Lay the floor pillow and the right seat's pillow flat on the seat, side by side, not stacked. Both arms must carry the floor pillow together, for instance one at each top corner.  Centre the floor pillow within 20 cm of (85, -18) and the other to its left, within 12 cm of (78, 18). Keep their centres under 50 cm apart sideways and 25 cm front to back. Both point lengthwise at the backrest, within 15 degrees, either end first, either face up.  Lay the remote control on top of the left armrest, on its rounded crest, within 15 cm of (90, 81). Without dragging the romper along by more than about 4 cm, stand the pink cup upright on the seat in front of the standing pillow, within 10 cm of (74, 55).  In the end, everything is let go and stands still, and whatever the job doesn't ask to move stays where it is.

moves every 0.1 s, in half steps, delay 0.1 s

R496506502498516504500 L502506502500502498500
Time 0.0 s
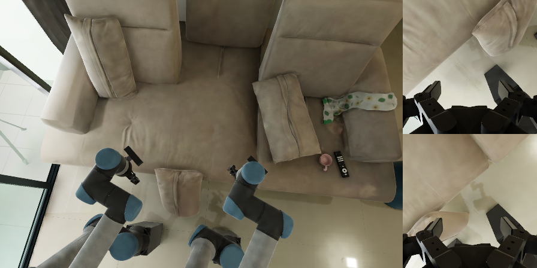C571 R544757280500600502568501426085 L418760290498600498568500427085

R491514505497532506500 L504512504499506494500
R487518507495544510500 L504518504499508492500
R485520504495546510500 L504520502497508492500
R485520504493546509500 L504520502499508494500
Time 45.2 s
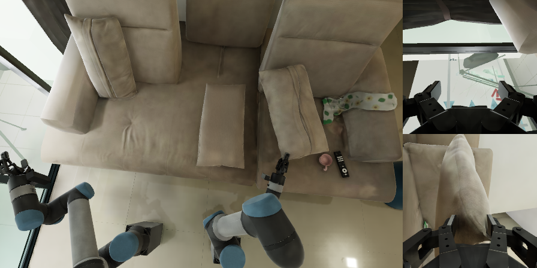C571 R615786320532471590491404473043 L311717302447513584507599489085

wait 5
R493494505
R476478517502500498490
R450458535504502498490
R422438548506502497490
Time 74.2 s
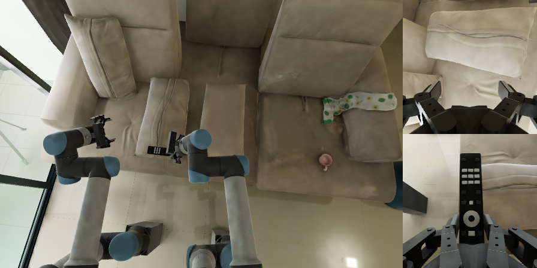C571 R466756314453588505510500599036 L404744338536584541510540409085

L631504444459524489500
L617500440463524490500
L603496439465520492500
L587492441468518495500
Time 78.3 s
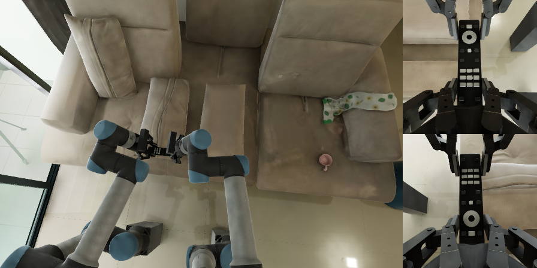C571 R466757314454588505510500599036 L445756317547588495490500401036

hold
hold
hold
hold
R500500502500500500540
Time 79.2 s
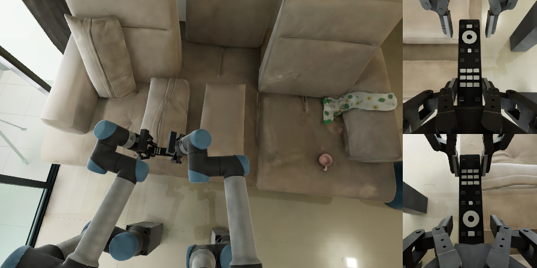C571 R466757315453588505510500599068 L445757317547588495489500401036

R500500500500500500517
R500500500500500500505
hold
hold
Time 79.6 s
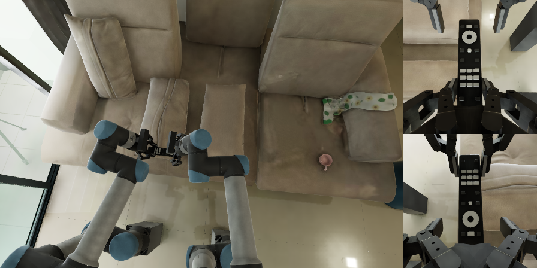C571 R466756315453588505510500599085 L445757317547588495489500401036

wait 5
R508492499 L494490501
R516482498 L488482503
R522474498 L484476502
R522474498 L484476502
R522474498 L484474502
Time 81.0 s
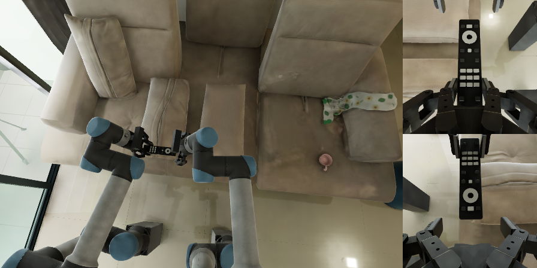C571 R472750314453588504510500599085 L441750317547588495489500401036

R508490501 L494488501
R502496500 L498494502
R502496500 L498494502
R502496500 L498494502
R502496500 L498494502
L500496502
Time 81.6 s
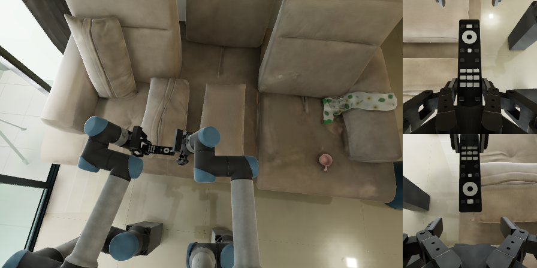C571 R474748314453588505510500599085 L440749317547588495489500401036

hold
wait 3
L490498517500494500490
L463494566500476502490
L415492635500452502490
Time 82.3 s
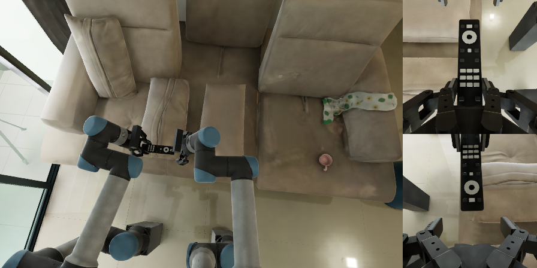C571 R474748314453588505510500599085 L438748321547588497494500400036

L353494701500430504490
L287504738500412502490
L343508662500438502490
L297522659500430500490
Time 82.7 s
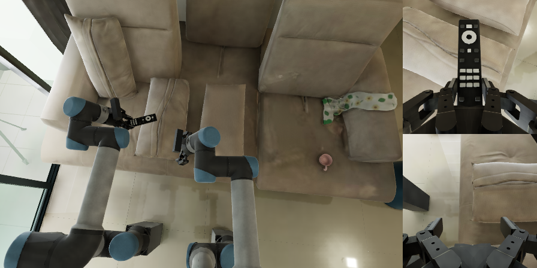C571 R474748314453588505510500599085 L412747353543589516534501406036

L229538663502418500490
L255534642502428500490
L233548607502428498490
L191562583502422496490
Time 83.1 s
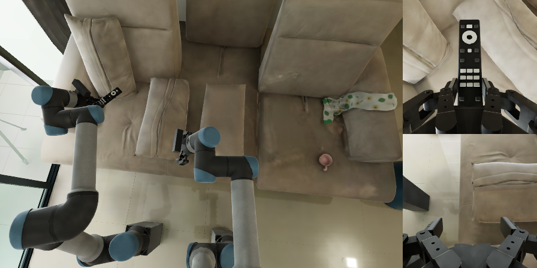C571 R474748314453588505510500599085 L371752379532588534571502430036

L223556570502430496490
L243560530502438496490
L250564507504442496490
L280556504504450498490
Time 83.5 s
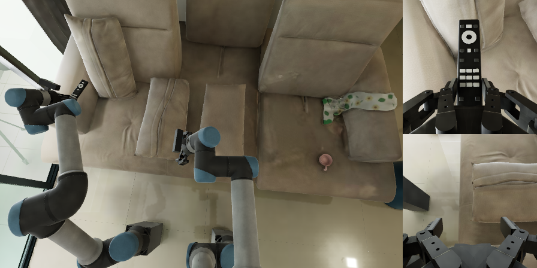C571 R474748314453588505510500599085 L322761390517587546594500465036

L340546488504464498490
L399532489502476498490
L415528491502480498490
L480512498
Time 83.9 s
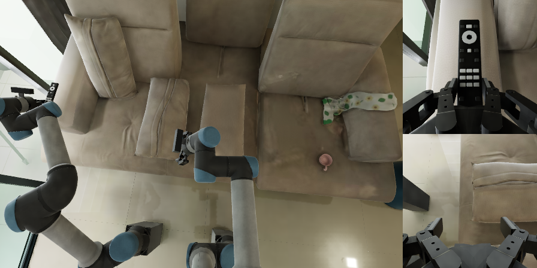C571 R474748314453588505510500599085 L290768388505585552600500490036

L500508500
L500508500
L500508500
L500506500
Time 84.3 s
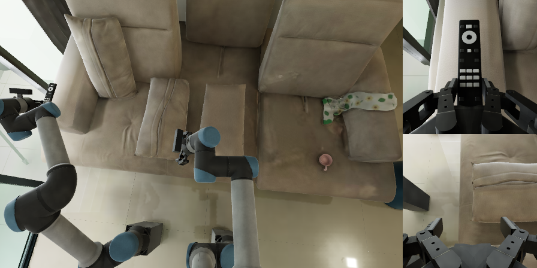C571 R474748314453588505510500599085 L290769388505585552600500490036

L500504500
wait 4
L501510508
L502516518
L503522527
L504514523
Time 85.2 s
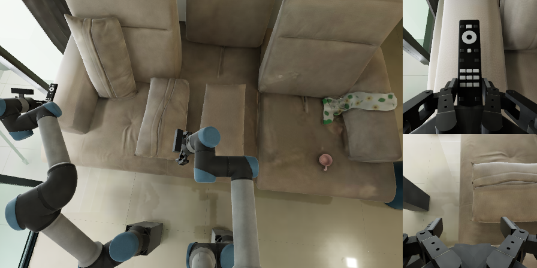C571 R474748314453588505510500599085 L290771390505586551600500490036

L504512523
L503512525
L505516529
L504512523
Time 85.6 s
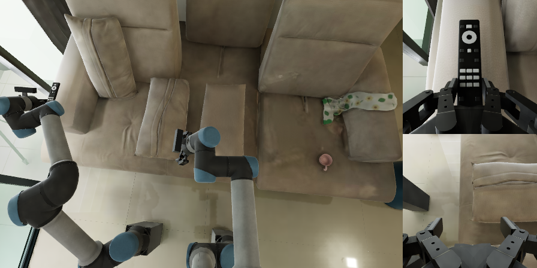C571 R474748314453588505510500599085 L290775393505586551600500490036

L504514521
L502518520
L504522523
L502514516
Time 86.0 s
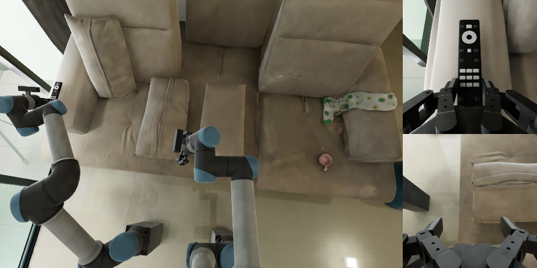C571 R474748314453588505510500599085 L291779397505586551600500490036

L503510512
L503508508
L503506508
L503504506
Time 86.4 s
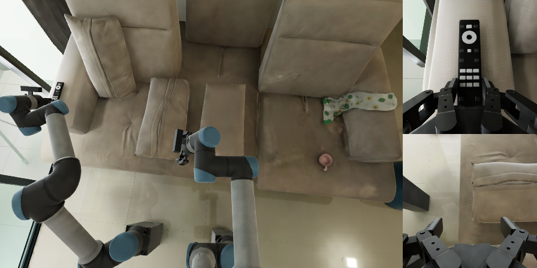C571 R474748314453588505510500599085 L291781398505586551600500490036

L501502506500500500532
L502500504500500500532
L502498504500500500532
L504498502500500500526
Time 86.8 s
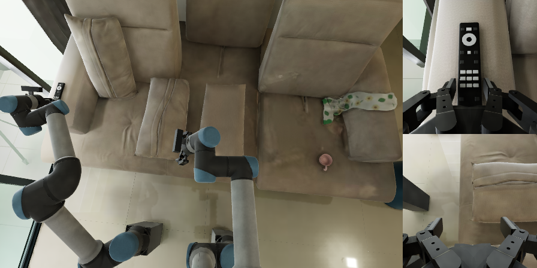C571 R474748314453588505510500599085 L291782399505586551600500490054

L504496502500500500514
L504498502
L502496502
hold
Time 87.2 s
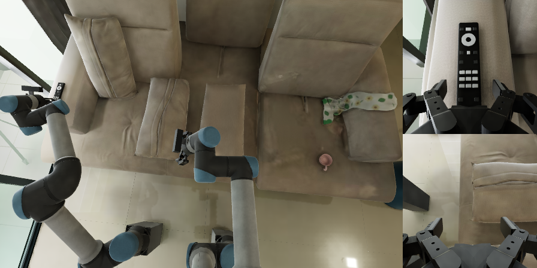C571 R474748314453588505510500599085 L291782399505586551600499490068

hold
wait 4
L499490494
L499480488
L498470482
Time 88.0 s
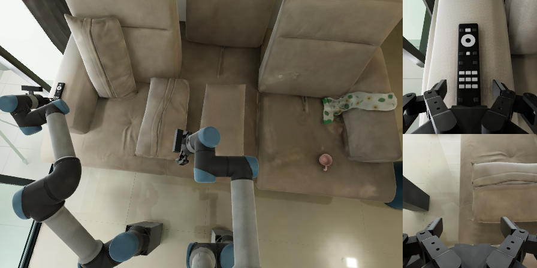C571 R474748314453588505510500599085 L291781399505586551600500490068

L496470481
L494468479
L496468479
L496466477
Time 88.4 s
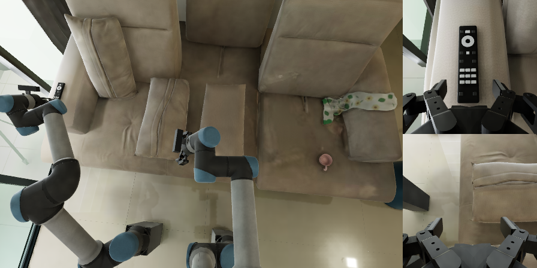C571 R474748314453588505510500599085 L291776396505586551600500490068

L494470479
L494470477
L494468477
L494466477
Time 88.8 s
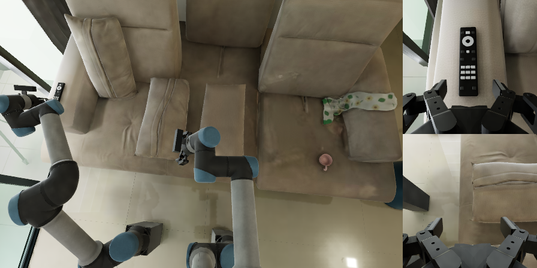C571 R474748314453588505510500599085 L291772393505586551600500490068

L494468479
L496478485
L497486490
L497494494
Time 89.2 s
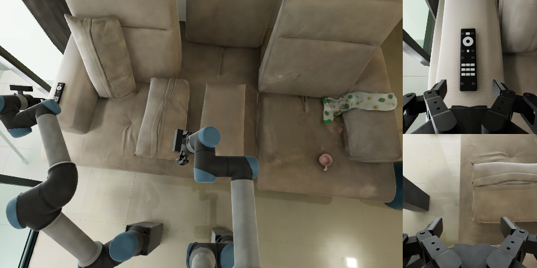C571 R474748314453588505510500599085 L291768391505586551600500490068

L497494494
L496496496
L496496496
L496496496
L498498498
hold
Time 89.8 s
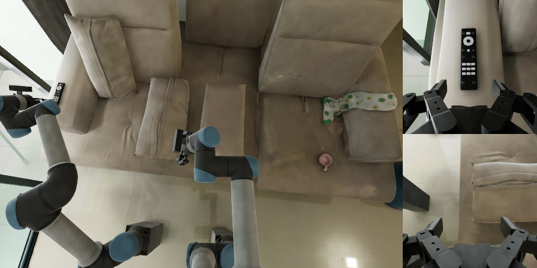C571 R474748314453588505510500599085 L290767390505586551600500490068

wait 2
R511504511500504500500
R542510539498514498500
R592522581496528498500
R650536619494544495500
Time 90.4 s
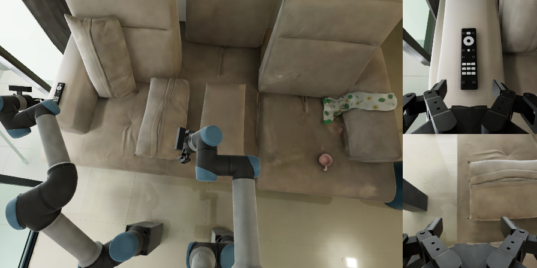C571 R480749320455589508518500598085 L290767390505586551600500490068

R708550644495558493500
R761562647493570491500
R685544595494548495500
R716550582494554495500
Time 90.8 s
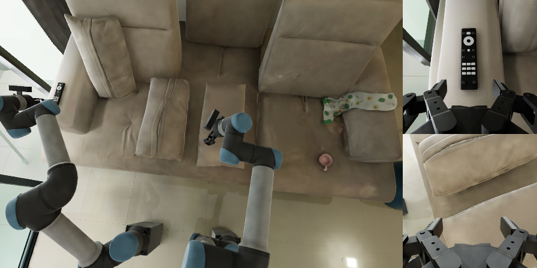C571 R521758344464591520553502585085 L290767390505586551600500490068

R774564574494564495500
R745558563494558495500
R762562535494560495500
R807574506494568495500
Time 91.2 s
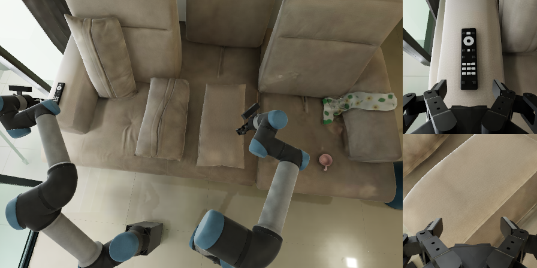C571 R557766354473592527576503565085 L290767390505586551600500490068

R773568502494560497500
R769570467494560497500
R793578436494566497500
R758570438496558498500
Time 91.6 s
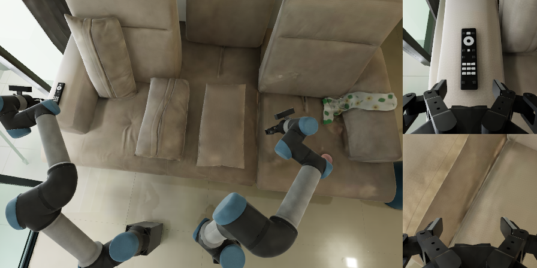C571 R616781350490594533597502525085 L290767390505586551600500490068

R735568415496554498500
R733572391496556498500
R706564402496548500500
R668558400498542500500
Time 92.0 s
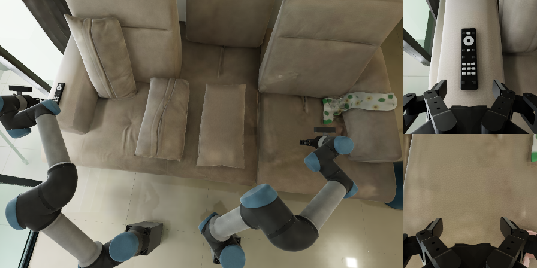C571 R654791335501595532600501494085 L290767390505586551600500490068

R650554398498538500500
R668562378496544500500
R601540421498526500500
R544522463498512500500
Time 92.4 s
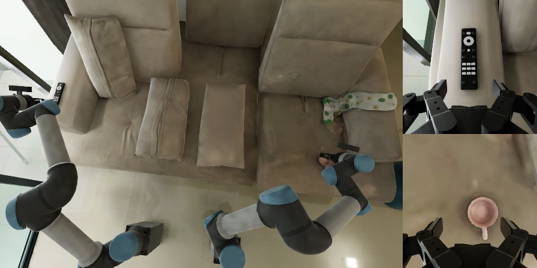C571 R683801315509595530595500469085 L290767390505586551600500490068

R511510491
R500506500
R498506500
R498506502
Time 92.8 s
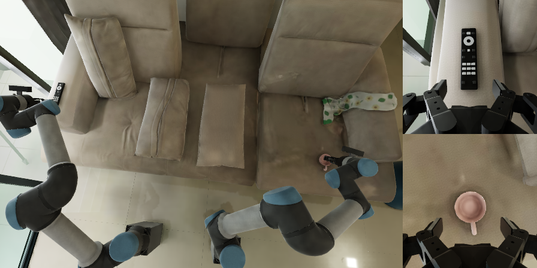C571 R685801313510595529595500468085 L290767390505586551600500490068

R500504502
R500502502
hold
hold
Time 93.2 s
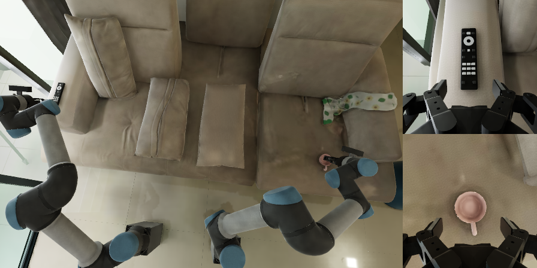C571 R685802313510595529595500468085 L290767390505586551600500490068

hold
R500512504
R501524506
R503532510
R501524508
R501524508
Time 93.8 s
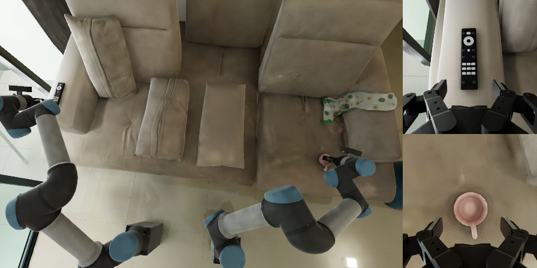C571 R685806315510595529595500468085 L290767390505586551600500490068

R501526508
R503534510
R501524508
R503524508
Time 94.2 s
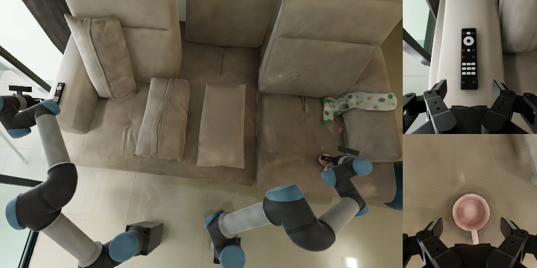C571 R685811316510595529595500468085 L290767390505586551600500490068

R503524508
R503532510
R501522508
R503524508
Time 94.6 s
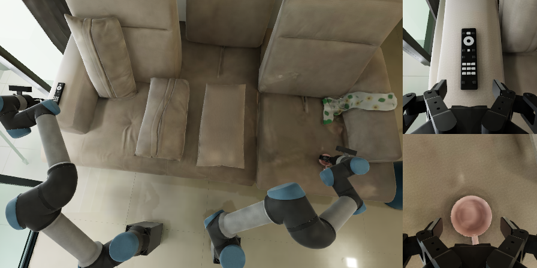C571 R686815317510595529595500468085 L290767390505586551600500490068

R503526508
R505532511
R503522508
R503516506
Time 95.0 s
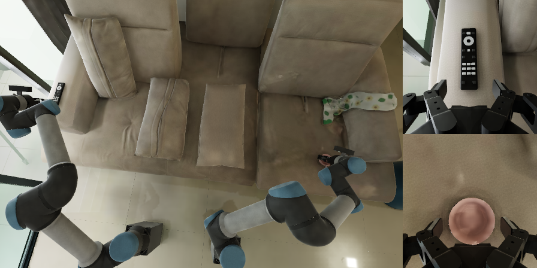C571 R686820319510595529595500468085 L290767390505586551600500490068

R501512506
R502512504
R502508504
R502504502
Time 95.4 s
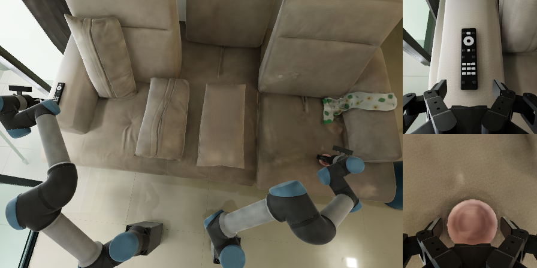C571 R686822320510595529595500468085 L290767390505586551600500490068

hold
R502500500500502500460
R502500500500502500460
R502500500500502500460
